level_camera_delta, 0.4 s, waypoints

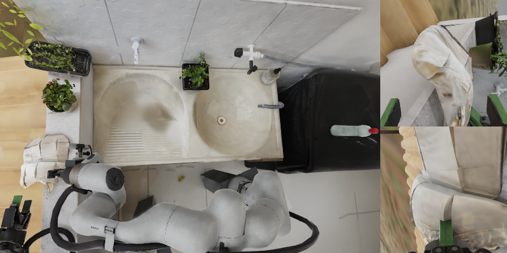R -389 904 -63, -78 62 3, 62 78 -1, 0. L -490 908 -157, -2 36 93, 13 -93 36, 91. Camera 1170, 16 98 14, 99 -16 0

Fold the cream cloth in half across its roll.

R511511500499501497501 L497502489508509500499
